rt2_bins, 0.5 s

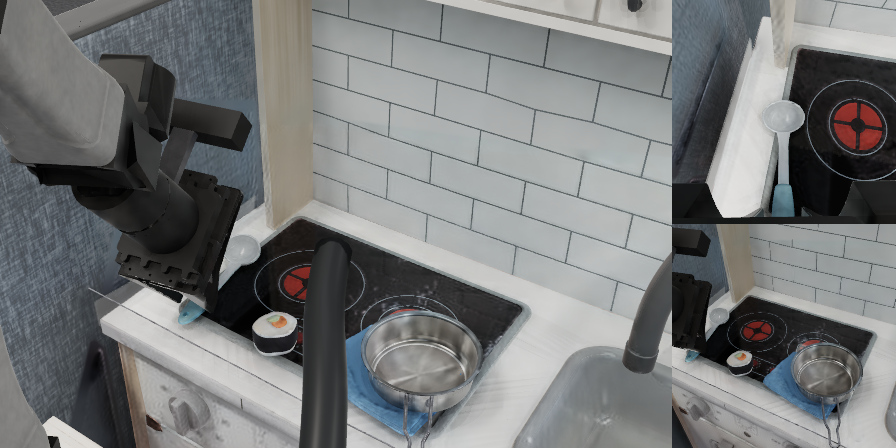R 310 145 18, 60 10 -79, 18 -98 1, 32. Camera -105 -299 513, 68 46 -57, 56 -83 0

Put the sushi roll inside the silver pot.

0 137 132 167 142 102 126 137
